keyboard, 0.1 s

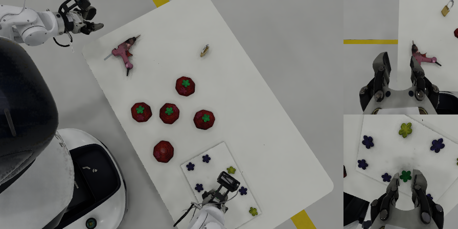R 163 1060 -82, 25 91 34, 81 0 -59, 28. L -274 954 549, 69 58 44, 53 0 -85, 55. Camera 1107, 0 98 20, 100 0 0

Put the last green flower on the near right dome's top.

R> a9 r5 w8 x10
